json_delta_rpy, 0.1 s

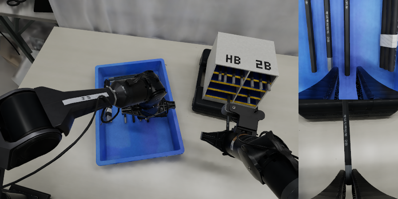R 301 -210 117, 42 -1 -91, -1 -100 0, 7. L 357 32 43, 13 7 -99, 38 -93 -1, 21. Camera 82 -42 654, 47 12 -87, 24 -97 0

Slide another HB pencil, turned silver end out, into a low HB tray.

{"right": {"position": {"x": 19.7, "y": -0.7, "z": -2.8}, "grip": 0.00}, "left": {"position": {"x": 0.1, "y": 0.0, "z": -8.2}, "grip": 0.20}}
